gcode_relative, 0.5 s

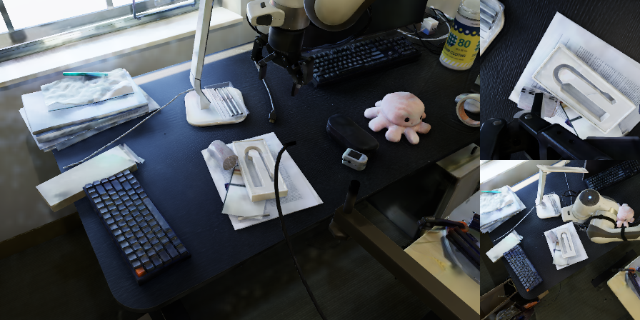R 546 312 217, 7 4 -100, -96 -28 -8, 88. Camera -81 880 791, 58 -42 -70, -59 -81 0

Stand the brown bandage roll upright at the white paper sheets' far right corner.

G91 G1 X22.4 Y27.9 Z-22.2 A0.6 B2.2 C20.3 S88.2
